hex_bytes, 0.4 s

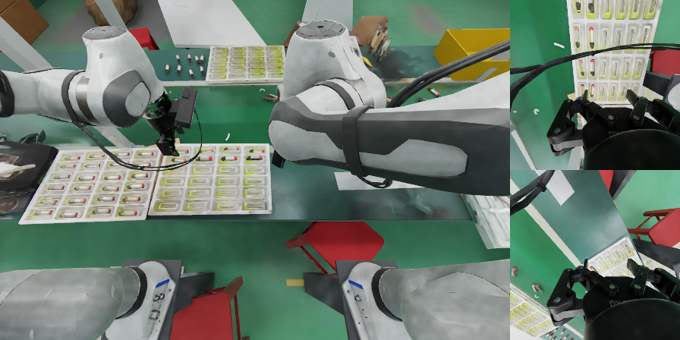R 90 485 296, 0 100 0, -57 0 -82, 88. L -267 515 363, 0 100 0, 0 0 -100, 88. Camera 708, -2 89 45, 100 2 0

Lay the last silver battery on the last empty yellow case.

done
